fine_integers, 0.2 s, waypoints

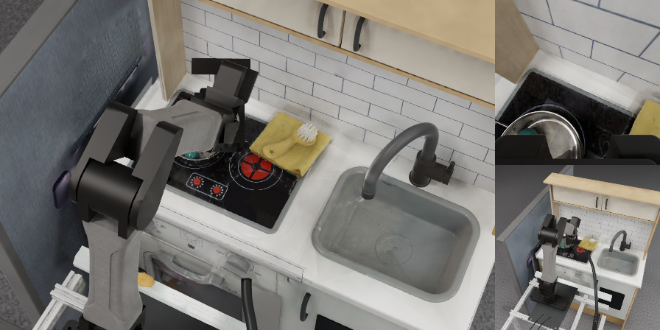R 414 35 17, 56 28 -78, 43 -90 -1, 19. Camera -288 -357 1234, 48 23 -85, 44 -90 0
41392,3542,1720,-27575,-6181,-9649,1905

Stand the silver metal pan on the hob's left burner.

41252,3448,4654,-27422,-6233,-10011,1938
